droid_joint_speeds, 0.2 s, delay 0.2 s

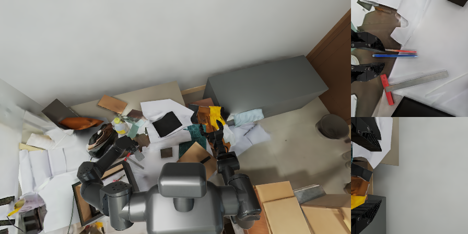R joints 18 -13 2 -108 -9 8 3, 490 -229 246, 96 15 -24, 16 -99 3, 105. L joints -32 50 -65 -77 -55 -16 -53, 382 330 35, 11 8 -99, -60 80 0, 26. Camera 28 21 1394, 41 -2 -91, -6 -100 -1

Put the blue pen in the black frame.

[0.00, 0.00, 0.00, 0.00, 0.00, 0.00, 0.00, 0.00, 0.00, -0.04, -0.02, 0.08, -0.03, -0.01, 0.05, 0.75]
